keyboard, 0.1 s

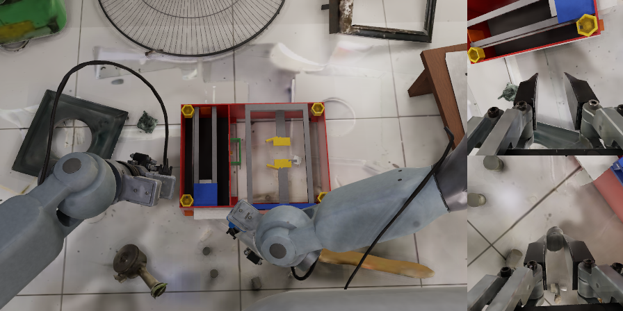R 50 1095 136, -10 99 8, 59 0 81, 17. L -153 985 262, 24 92 30, -18 34 -92, 24. Camera 1183, 0 96 30, 100 0 0

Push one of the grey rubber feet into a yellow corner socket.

R> d7 r14 w15 q2 x17
